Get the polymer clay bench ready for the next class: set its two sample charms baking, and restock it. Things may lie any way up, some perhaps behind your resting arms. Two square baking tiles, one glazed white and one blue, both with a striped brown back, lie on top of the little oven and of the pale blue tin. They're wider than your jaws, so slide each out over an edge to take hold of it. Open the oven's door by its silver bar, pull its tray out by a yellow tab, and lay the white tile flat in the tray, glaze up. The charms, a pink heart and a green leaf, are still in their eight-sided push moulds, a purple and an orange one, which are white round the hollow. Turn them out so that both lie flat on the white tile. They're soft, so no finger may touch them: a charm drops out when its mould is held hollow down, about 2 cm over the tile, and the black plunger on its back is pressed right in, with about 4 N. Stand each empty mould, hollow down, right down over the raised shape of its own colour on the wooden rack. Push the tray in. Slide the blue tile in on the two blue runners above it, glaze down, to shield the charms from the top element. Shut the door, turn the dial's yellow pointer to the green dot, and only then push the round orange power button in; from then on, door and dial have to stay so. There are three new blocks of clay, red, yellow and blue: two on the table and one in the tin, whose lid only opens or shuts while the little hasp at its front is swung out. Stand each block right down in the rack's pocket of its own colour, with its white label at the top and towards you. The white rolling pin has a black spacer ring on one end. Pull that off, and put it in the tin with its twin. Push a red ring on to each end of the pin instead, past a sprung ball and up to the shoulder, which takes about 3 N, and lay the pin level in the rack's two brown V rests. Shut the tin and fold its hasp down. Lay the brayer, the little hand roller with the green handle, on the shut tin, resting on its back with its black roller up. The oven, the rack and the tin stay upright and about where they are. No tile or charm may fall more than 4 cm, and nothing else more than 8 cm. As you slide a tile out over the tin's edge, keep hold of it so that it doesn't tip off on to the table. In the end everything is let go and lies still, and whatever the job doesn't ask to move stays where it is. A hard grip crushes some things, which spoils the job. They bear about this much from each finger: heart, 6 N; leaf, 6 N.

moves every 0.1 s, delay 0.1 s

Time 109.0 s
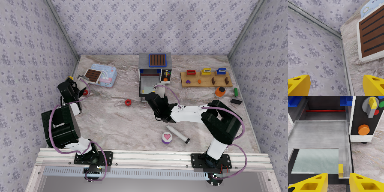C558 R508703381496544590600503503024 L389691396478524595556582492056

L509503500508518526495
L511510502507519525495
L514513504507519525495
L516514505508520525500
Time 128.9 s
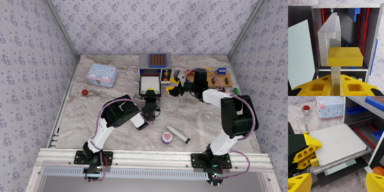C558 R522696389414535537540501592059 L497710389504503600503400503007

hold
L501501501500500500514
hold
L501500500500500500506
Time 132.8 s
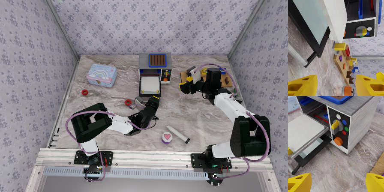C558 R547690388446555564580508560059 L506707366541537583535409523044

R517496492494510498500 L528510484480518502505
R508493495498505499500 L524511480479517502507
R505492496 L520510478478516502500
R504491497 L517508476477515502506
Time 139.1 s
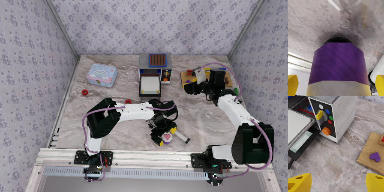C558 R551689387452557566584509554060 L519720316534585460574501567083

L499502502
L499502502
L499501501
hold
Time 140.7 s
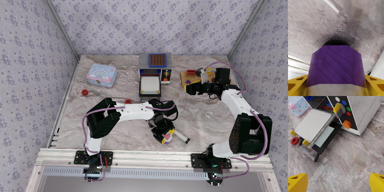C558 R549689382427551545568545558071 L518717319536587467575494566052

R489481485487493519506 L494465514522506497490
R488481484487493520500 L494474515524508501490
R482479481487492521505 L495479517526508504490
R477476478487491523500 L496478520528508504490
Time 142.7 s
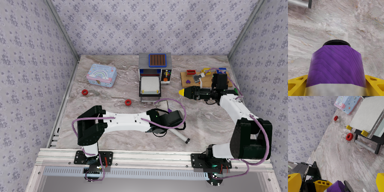C558 R535682365406526522534581548083 L519702345525572565596471495052

R499498500 L504460524534506499490
R500497502 L503459524534506499490
R500497502 L503457524534505498490
R500498502 L503455524534505497490
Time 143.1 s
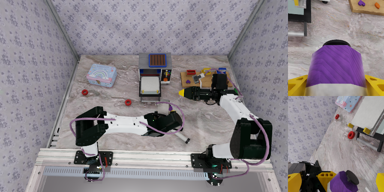C558 R535682365406526522534581548083 L519700350529555579596481479052

R500499502 L504453524533505496490
L504452523533506495490
L506451522533507494490
L505454522533507494490
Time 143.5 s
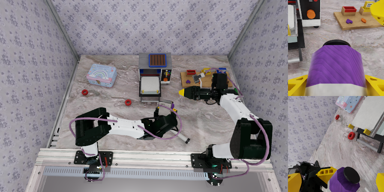C558 R535681365406526522534581548083 L521696354537536586593489465052

L504457521533507495490
L503463519531506496490
L501467513525505495490
L500468510520504493490
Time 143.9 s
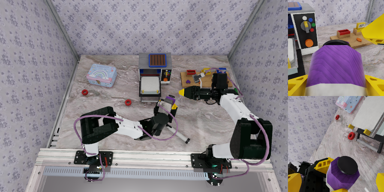C558 R535681365406526522534581548083 L522692360541513590591503458052

L498471508516503492490
L497478508513502493490
L495485508511501494490
L494488508510501494490
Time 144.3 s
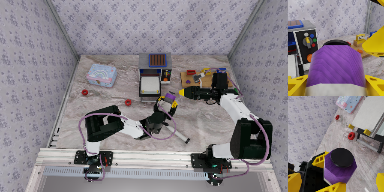C558 R535681365406526522534581548083 L522689362543505590590505457052

L495487506509501494490
L496486503507501494490
L497484501506502494490
L497485500505502494490
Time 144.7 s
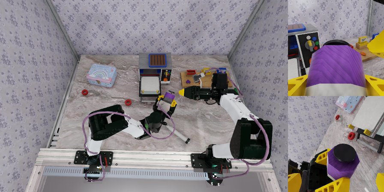C558 R535681365406526522534581548083 L522689363542501591590507458052

L497487500504502494490
L497488500503501494490
L497489500503501495490
L498490500502501495490
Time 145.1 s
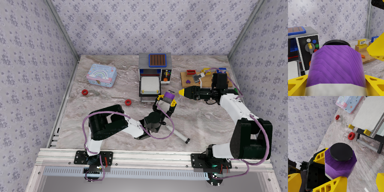C558 R535681365406526522534581549083 L521688363543498590590506457052

L499493500502501497490
L500495500
L500497500
hold
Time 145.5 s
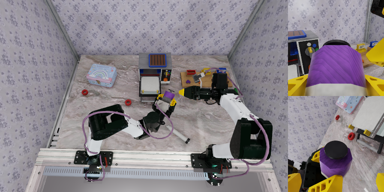C558 R535681365406526522534581549083 L521686363544496590590504456052

hold
hold
R491505500498497500500
R482509499496493500500
R475511499495491500500
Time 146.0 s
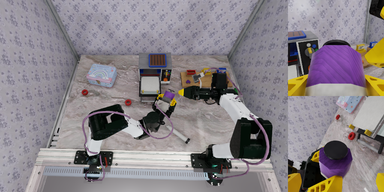C558 R531683365405526516531581549083 L521686363544495590590504456052

R477510500495491500500
R483507500497494500500
R487505500497495500500
R488504499497496500500
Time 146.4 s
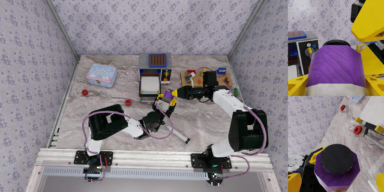C558 R525685365404527508527583549083 L521686363544495590590504456052

R489504500497496500500
R490504499497497500500
R494504500497498500500
R495503500498498500500
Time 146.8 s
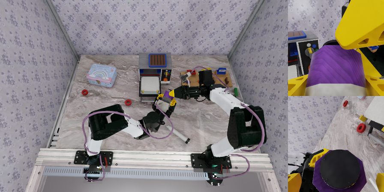C558 R522685365404527504525583550083 L521686363544495590590504456052

R494503500497498500500
R492504499497497500500
R493504499497498500500
R496503499
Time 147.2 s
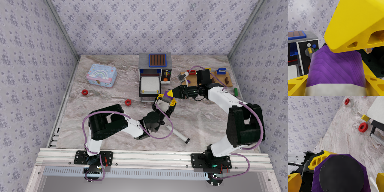C558 R520686365404527501524583550083 L521686363544496590590504456052

R499502499
R500502500
R500502500
R500502499
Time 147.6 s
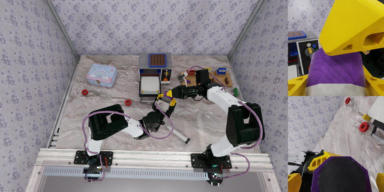C558 R519686365404527501524584550083 L521686363544496590590504456052

R500502499
R500502499
R500502499
R500502499
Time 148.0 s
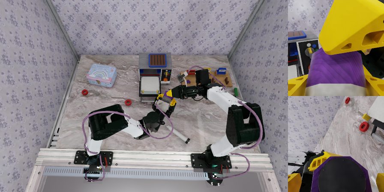C558 R519686365404527501524584549083 L521686363544496590590504456052

R500502500
hold
hold
hold
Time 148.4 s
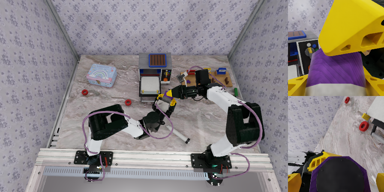C558 R519686365404527501524584548083 L521686363544496590590504456052

R500500499500499500479
R500501499500499500479
R500500499500499500467
R501499498501499500477
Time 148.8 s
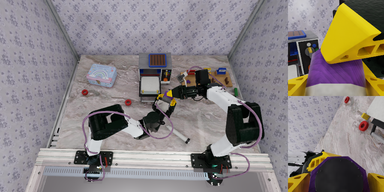C558 R519687365404527501524585548052 L521687363544496590590504456052

R501499499501500499489
R501499499501500499489
R501499499501500500489
hold
hold
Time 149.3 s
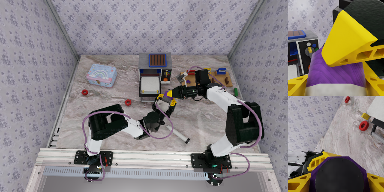C558 R519687365404527500524585548052 L521687363544496590590504456052

hold
L500499499500499499514
hold
L500499500500500499516
L500499500500500499506
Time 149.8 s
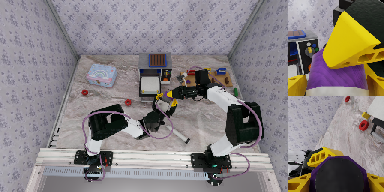C558 R519687365404527500524584549052 L521687363544496590590504456067

L496500490499501500500
L492501480499503501500
R501500501500501499490 L486502468499506503500
R501503502501501497490 L485500460499508503500
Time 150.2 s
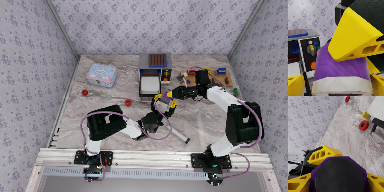C558 R519687365404527500524584549052 L518688360546498589589506454069

R501503502502501497490 L489499466499507502500
R495501511509499494490 L496499480500505501500
R489499519516497492490 L502502490500504502500
R484497524520496492490 L496500506500507507493
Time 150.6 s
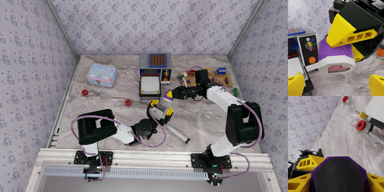C558 R518685368405531502527577557052 L515687352552499586585507449068

R482501525519495492490 L488495519500510510493
R486506521515496492490 L485493523499512511500
R484506523517496493490 L480497522497515514491
R482504524519496493490 L480508513495520518492
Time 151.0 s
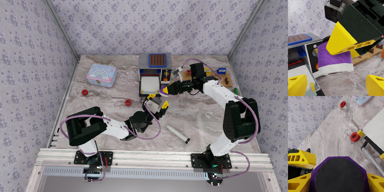C558 R514684373407536503528566570052 L508679361555499583583511445059

R484504521516497494490 L486515506494520518500
R483504523518497494490 L482518498492521516491
R482505525519496494490 L479522491490523516491
R483505525519496495490 L479521487490521514495
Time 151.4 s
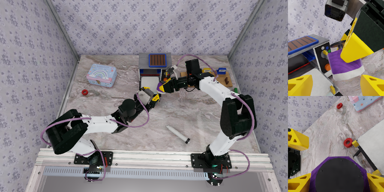C558 R508684378409541505528552581052 L497678366566510574572519433047

R479508528521496494490 L474517486488522512491
R477510529524495493490 L474519481485525513491
R472513533527494493490 L477520486484527515489
R470515534528494493490 L485517490484528516493
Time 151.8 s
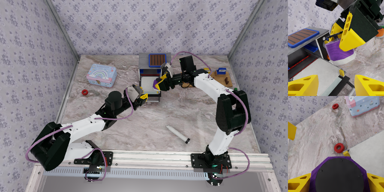C558 R502686385412546507525534591052 L485679368575523562559520422034

R470518534529494493490 L499510498485529517490
R470519534529495493490 L504506505486528517493
R468519533528495493490 L507510513486528518489
R467519532528495494490 L507513517485528518492
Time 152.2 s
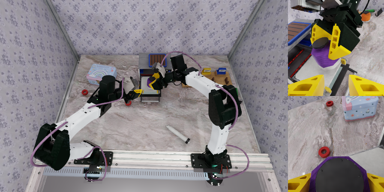C558 R494692390414551510520515597052 L485675374581538546540522411022

R476513523519496497490 L503512521484528514488
R485508514510498499490 L498510520484527510491
R493503510504500501490 L496510510485523506495
R494500510504501501490 L495511503485519502490
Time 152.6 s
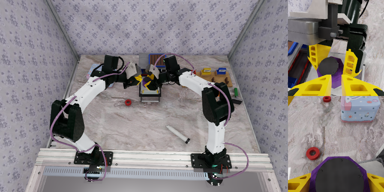C558 R490695393416552511516504599052 L485674389582551526518521404010

R494501510504501501490 L495511498485515499490
R494501510504501501490 L495509501486512498500
R494501510504501501490 L495508501487509497500
R494501510504501501490 L497507500488507497500
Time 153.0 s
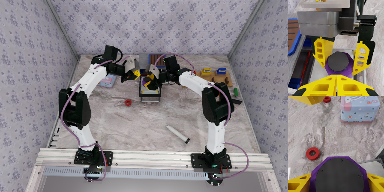C558 R490695393415552512516504599052 L483675393583554515508516402000

R495501509503501501490 L498506498489506497500
R496502506 L499506499489506497500
R498501503 L499506500489505496500
R498500501 L499507500489505496500
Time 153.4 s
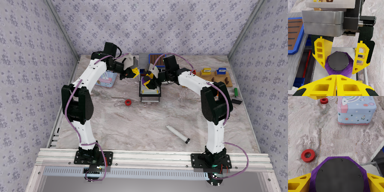C558 R488695395415551514516501599052 L483675396583554511504514401000

L499507500489504496500
L500506498490504497500
L501506495490503497500
L501507493490502497500
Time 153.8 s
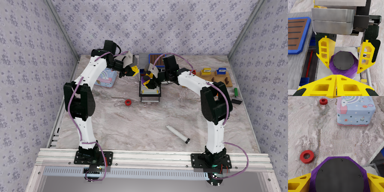C558 R488695395415551514516500599052 L482675398584554509502513401000

L502507494490502497500
L502507494491502496500
L502507494491502496500
L501506495492501497500
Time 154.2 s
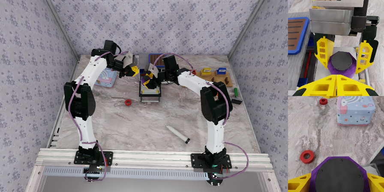C558 R488695395415551514517501599052 L482676397585553506501509400000

L500504496494501498500
L500501498496501499500
hold
hold
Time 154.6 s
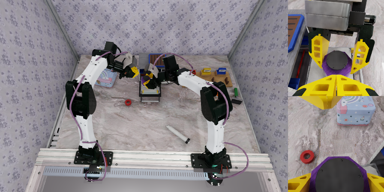C558 R488695395415551514517501599052 L482677396585552503500505400000

hold
hold
hold
hold
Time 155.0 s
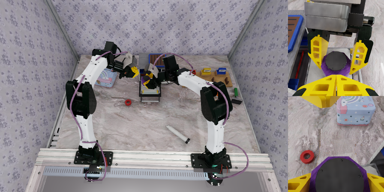C558 R488695395415551514517501599052 L482677396586552502500504400000

L506504503501498501500
L512507506501497501500
L517511505
L520514505
L523514504502499502500
L522513504503500502500
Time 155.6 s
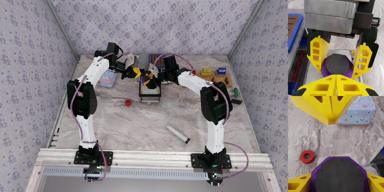C558 R488695395415551514517501599052 L487679396586551502501502400000

L515511505503499502500
R501501500 L511515504503499501500
R501501499 L508519504
R501501499499500499490 L507519503503500501500
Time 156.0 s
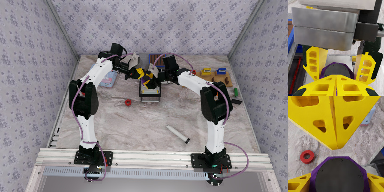C558 R488695395415551514517501599052 L489681396586551502501503400000

R501500499 L507515503504500501500
L507515503504500501500
R501499499 L506516502503500502500
R501498500 L506516501502500502500
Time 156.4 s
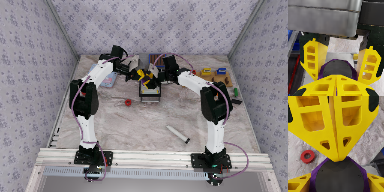C558 R488695395415551513517502599052 L490684396586550502500504400000

R500497500 L505516500501500502500
R500496501 L505517499
R500497501 L505515499
R499495501 L504513500
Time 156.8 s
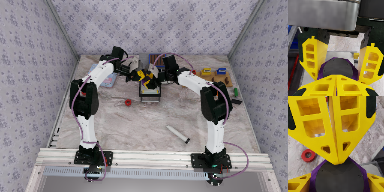C558 R489696395416553513517503598052 L490685396586550502500504400000

R499493502503499501490 L504512500
R499493502503499502490 L504511500
R499493501503499502490 L504511500
R498492501503499502490 L503509500
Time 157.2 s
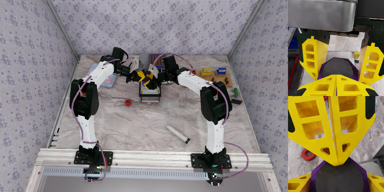C558 R489697395417554513518504598052 L491686396587550503500506400000

R498491501503499502490 L501507500
R498491501503499502490 L500505500
R498491501503499502490 L499504501
R498492501503499502490 L499503500
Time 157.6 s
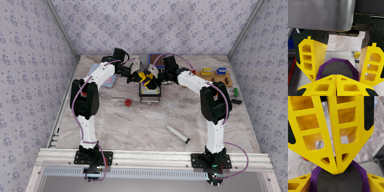C558 R489696395416553513517503598052 L491687396586551503500506400000

R498492501503499502490 L499502500
R499493501502499502490 L499502500
R499493501
R499494500 L498494496499501500500
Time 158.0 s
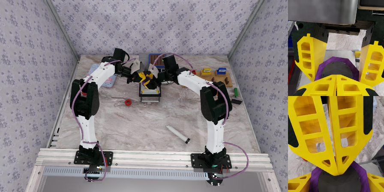C558 R489696395416553513517502598052 L491688396586552503500506400000

R499494500 L498487493499503499500
R499495498501498502490 L485480492500503498500
R499496495501497501490 L472473492501503498500
R500498496 L473473492500503498500
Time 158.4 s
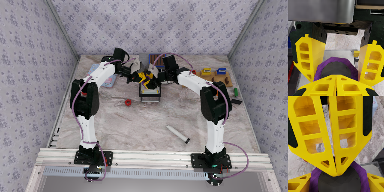C558 R488695395415552512515502599052 L490686395585552502498506400000

R510491495500498500490 L465469494
R518484493 L463466494501501497500
R521487492 L472467494501502496500
R533491490497500497490 L482474496501501496500
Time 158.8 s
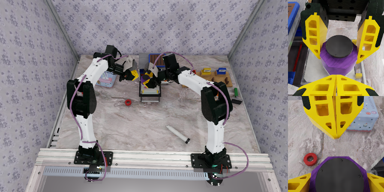C558 R489688394412547511511496599052 L477682397584555503501506400000

R540498488495501496490 L494479496501501496500
R540507486493501495490 L499482498501501496500
R538516485491502494490 L500482498501501495500
R533525483488502493490 L500482498501501495500
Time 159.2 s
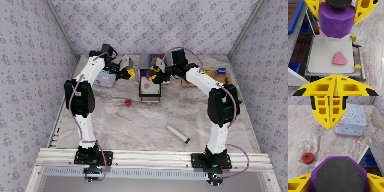C558 R497681395411544515512491599052 L476682397583555503501505400000

R530529483487503492490 L501481498502501495500
R527529484487503493490 L501481498502501495500
R525526484488503493490 L500481498502501495500
R522524484488503494490 L500481498502501495500
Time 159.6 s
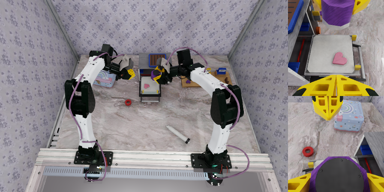C558 R503682395412545515513491599052 L476681396584555503501505400000

R521524484488503494490 L500484498502501496500
R521524484487503494490 L499489498
R521525484487503494490 L499493499
R519525484487503494490 L499494499
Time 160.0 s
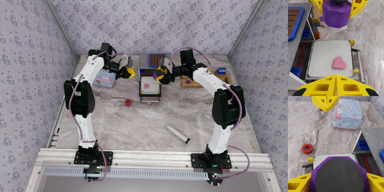C558 R507682396412545516514491599052 L477678396586552502500505400000

R515525483487503494490 L500495500
R512524483487503494490 L500496500
R511524483488502494490 L500497500
R511524483487502494490 L500497500
